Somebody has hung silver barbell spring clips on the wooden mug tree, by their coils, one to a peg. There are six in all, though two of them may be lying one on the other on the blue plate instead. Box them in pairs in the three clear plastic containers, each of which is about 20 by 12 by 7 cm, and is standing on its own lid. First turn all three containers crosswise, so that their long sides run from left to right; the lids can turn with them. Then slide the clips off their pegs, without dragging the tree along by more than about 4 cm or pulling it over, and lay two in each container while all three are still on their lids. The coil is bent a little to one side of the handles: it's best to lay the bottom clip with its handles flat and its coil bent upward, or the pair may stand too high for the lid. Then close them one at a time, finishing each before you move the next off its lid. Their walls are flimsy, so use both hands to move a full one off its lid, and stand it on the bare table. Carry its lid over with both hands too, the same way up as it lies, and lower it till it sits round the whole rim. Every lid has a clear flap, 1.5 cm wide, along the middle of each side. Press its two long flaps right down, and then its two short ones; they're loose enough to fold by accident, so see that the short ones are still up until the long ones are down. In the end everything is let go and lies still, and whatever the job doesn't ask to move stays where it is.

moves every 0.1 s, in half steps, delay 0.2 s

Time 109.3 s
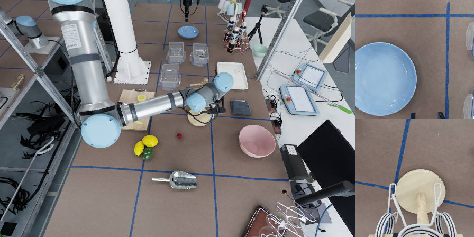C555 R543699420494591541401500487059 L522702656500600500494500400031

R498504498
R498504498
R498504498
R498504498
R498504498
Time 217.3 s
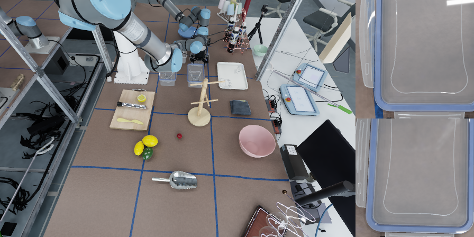C555 R546752564501600505598500483088 L556751620499600495401500516087

R496502500500498500483 L500500496500500500483
R496500500500500500489 L500498498500500500490
R496500500500500500490 L500498498500500500490
R496500500500500500491 L500498500500500500491
R498500500500500500491
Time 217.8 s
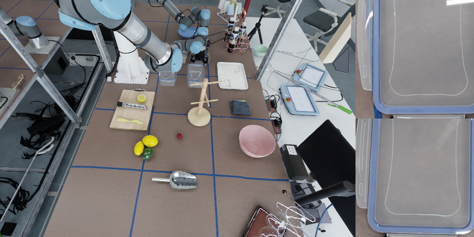C555 R546752564501600505599500483079 L556752620499600495401500516079

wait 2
R498488500 L500484500
R498474500 L500470500
R498442500 L500440500
R498416500 L500412500
R500390500 L502388500
R500376500 L502374500
R492382501 L492380499
R482392502 L480390500
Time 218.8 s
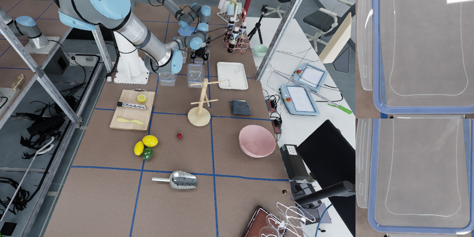C555 R546741564501600505599500483079 L556741620499600496401499516079

R456418503500496500490 L452416503498496500490
R434442505 L426438504
R404464506500492500490 L392460508498492500490
R378482507500492500490 L362476509498492500490
R360490509500490500490 L342486511500490500490
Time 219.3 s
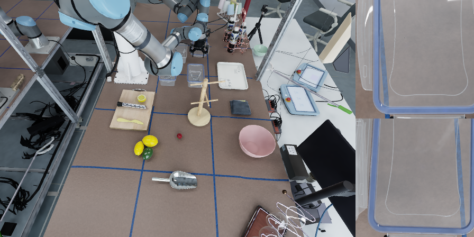C555 R540728564501600505599500485079 L549728621499600495401500515079

R350494510500490500490 L332492512500490500490
R348496511502490500490 L330494511500490500490
R350498510502490500490 L330494511500490500490
R372508508502492500490 L356504508498490498490
R392516506500492500490 L380512507498492498490
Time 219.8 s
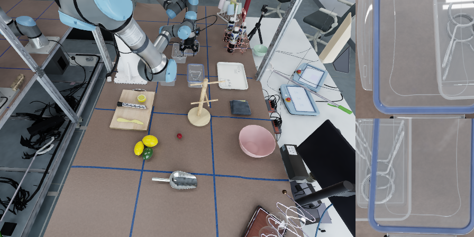C555 R521727566501600505599500489079 L528727622499600496401499511079

R424526504 L416522503
R448534502 L444530502
R468528501 L468524500
R482520502 L482516500
R490512501 L492508499
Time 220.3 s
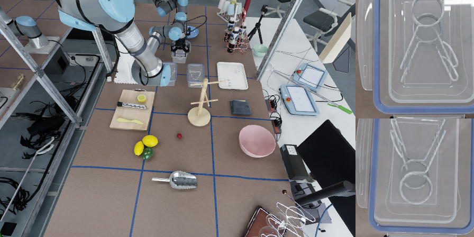C555 R507730567501600505600500493079 L511730623499600495400500507079

R494508501 L496502498
R496504500
hold
hold
hold
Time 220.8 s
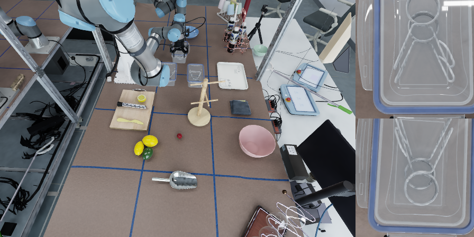C555 R505732567501600504600500494079 L509732624500600495400500507079

hold
L502496498
L502496498
L502496498
L502496498
R498506500 L502502500
R500512500502502502490 L502508500
R500516500 L502512500
R498520500 L502516500
R498520500 L502516500
R500518498 L502514500
R500514498500502500514 L502510498500502500514
R500510498500502500509 L500506498500502500508
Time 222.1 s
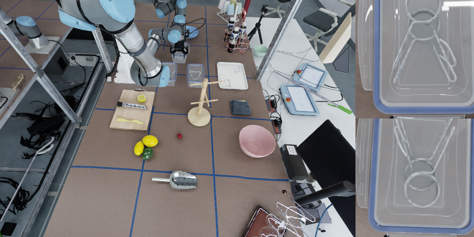C555 R505734567500600505600500493079 L509734624500600495400500507079

R500506498500502500509 L500502498500502500508
R500504498500500500509 L500500498500500500508
R500502496500500500505
R502502496
R502502496
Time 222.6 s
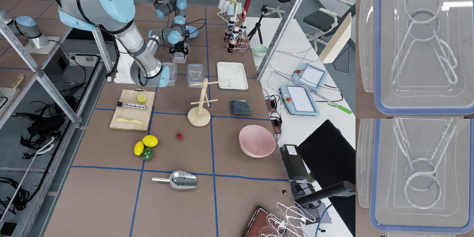C555 R505735567500600506600500493087 L509735623500600495400500508087

hold
hold
hold
hold
hold
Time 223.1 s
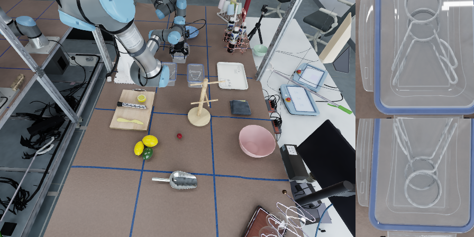C555 R505736567500600505600500493087 L509735623500600495400500507087

R500484500 L502484502
R500470500 L502470502
R502448500 L500448500
R504432502 L496432498
R519434506502500502492 L479436494496500500491
R534440512506500501492 L465444492494500499491
R566458519512500503473 L432462485488500497473
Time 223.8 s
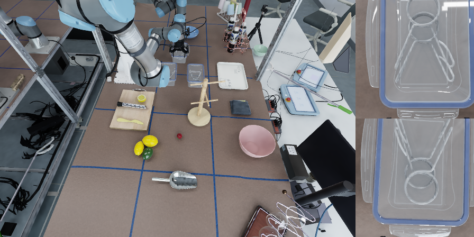C555 R505730566500600505600500493087 L509729624500600495400500507087

R593474526517498504473 L405478478481500496473
R613488540523498506462 L385490462477500494464
R622496549525498507464 L376496451473498493465
R607504573525498507464 L392504429473498493467
R590508591525498507471 L408508411473498493470
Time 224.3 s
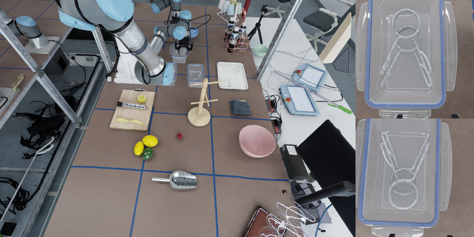C555 R517725570498599513600503493060 L497725620502599487400503507060

R564512610523498508474 L436512392475498495477
R542516622523498506479 L455516380477498494480
R526514608519498504485 L472516392481498496488
R514512593515498504488 L482516407485498496489
R507508564510498503495 L489512437490500497500
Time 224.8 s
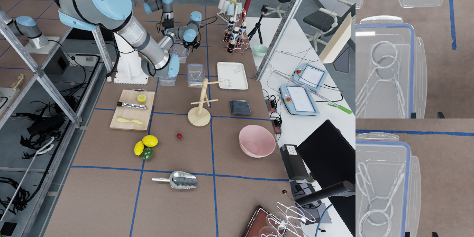C555 R528727585494597525600507495025 L486726606506597475400507505023

R500504540506500501500 L494508460494500499500
R497502525 L496506478
R496502515 L497504488
R495500509 L497502492
R497500506 L498502496
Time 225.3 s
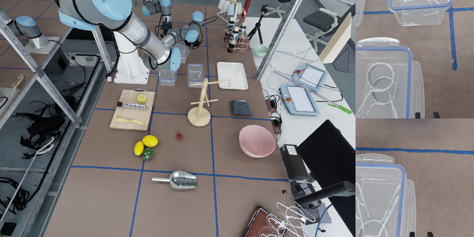C555 R530728592494595530600508496019 L485727599507595471400508504019

R497500506
R498500504
hold
hold
hold
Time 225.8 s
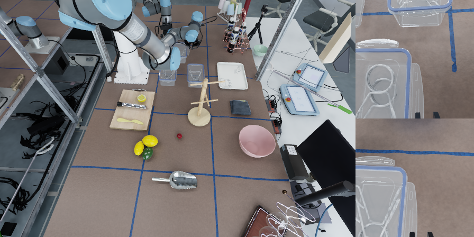C555 R529728593494595530600508496019 L485728598507595470400508504019

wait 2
R500510498 L500510500
R500520498 L500522500
R500530500 L502534500
R498538500 L502540500
R498540500 L504542500
R498540500 L504540500
R494532501 L508532499
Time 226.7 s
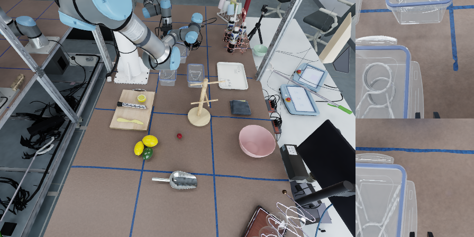C555 R529732593494595530600508496019 L485732598507595471400508504019

R490526501 L512524499
R490516501 L512514499
R492510501 L510508499
R494506501 L508504499
R496506498 L506502499
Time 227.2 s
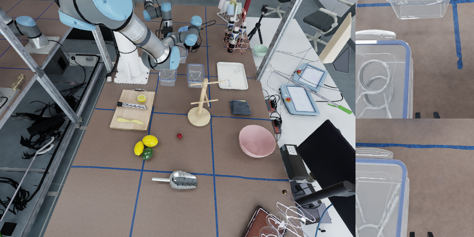C555 R528735593494595530600508496019 L486736598506595470400508504019

R494506499 L506500501
R494504499 L506500501
R496504498 L506498501
R496504498 L506498501
R496504498 L506498501
R496504498 L506498501
R496504498 L506498501
R496504498 L506498501
R496504498 L504498502
R504496498 L498490502
R512490497 L492480501
R514468496 L490458503
R516448496 L486440502
R515438490498506502500 L489440511500492502500
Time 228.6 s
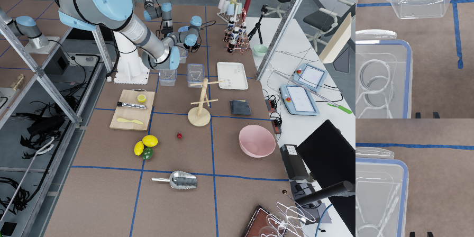C555 R528736593493595530600508496019 L486735598507595470400508504019

R510436485498514502500 L492444521500484504500
R504452461496530504500 L501458542503466508500
R497470440493546507500 L509472561503450512500
R492482412491570511500 L516484589506428517500
R486490391487588513500 L522490610508412521500
